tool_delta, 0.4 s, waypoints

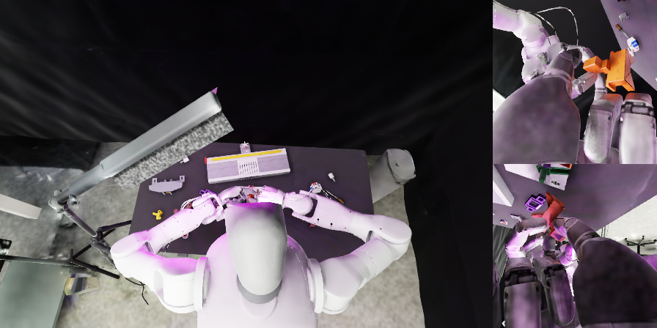R 31 1138 319, -46 86 22, 76 51 -41, 10, tips -40 -86 194, -40 -103 194, -26 -79 97, -5 -80 91, 14 -85 82. L 29 1136 315, 89 29 -34, 28 23 93, 33, tips -44 81 193, -43 124 194, -22 83 95, -3 85 90, 15 90 78. Camera 1301, -1 91 40, 100 1 0

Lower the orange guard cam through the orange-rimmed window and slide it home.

R500500500500500500490i500500500 L501501468500500500502m500500500
